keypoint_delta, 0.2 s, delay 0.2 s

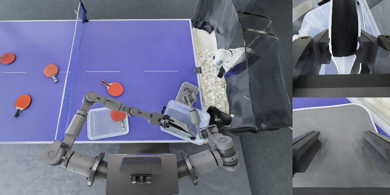R 458 1397 573, 43 74 52, 78 0 -63, 59. L 201 1192 209, 83 54 -14, -39 38 -84, 26. Camera 1448, 0 94 34, 100 0 0

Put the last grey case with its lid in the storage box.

R501503496498504500505502494 L504523507494505487506494510
